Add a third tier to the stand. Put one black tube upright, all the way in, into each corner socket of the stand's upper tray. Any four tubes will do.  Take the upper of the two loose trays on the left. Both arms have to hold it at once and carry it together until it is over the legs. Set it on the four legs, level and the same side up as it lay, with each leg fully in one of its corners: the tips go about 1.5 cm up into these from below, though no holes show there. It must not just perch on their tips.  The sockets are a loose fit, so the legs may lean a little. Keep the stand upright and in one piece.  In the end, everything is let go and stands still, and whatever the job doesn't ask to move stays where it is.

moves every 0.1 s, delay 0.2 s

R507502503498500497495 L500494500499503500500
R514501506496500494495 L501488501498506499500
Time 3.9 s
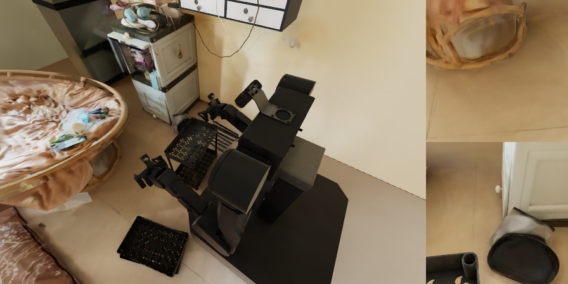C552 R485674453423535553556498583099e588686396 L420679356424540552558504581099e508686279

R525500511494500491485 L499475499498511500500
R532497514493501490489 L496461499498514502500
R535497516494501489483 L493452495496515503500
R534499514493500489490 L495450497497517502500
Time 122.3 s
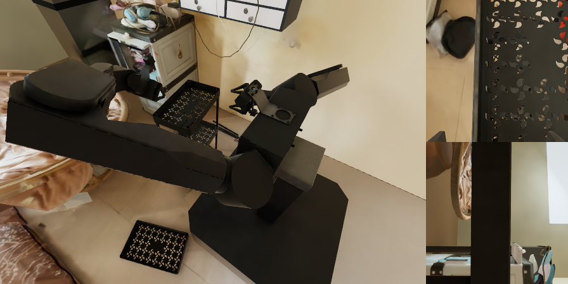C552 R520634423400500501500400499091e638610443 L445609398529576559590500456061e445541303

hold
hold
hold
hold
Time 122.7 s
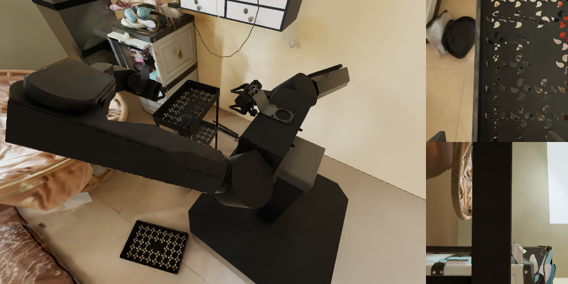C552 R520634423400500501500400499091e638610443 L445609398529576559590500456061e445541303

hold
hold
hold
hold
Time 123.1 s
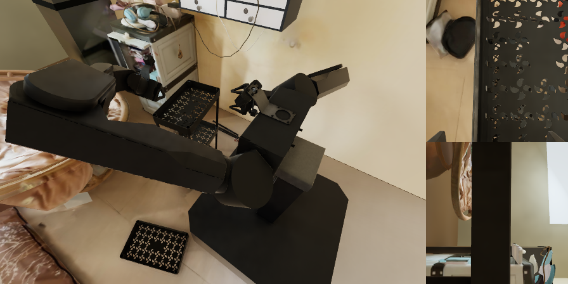C552 R520634423400500501500400499091e638610443 L445609398529576559590500456061e445541303

hold
hold
hold
hold
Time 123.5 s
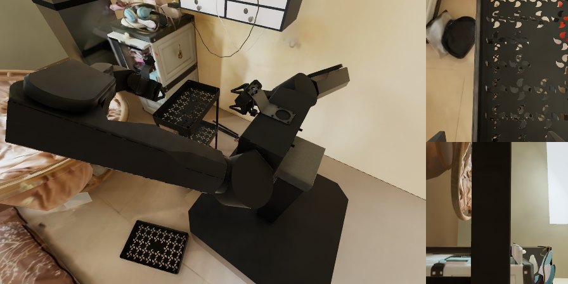C552 R520634423400500501500400499091e638610443 L445609398529576559590500456061e445541303

done
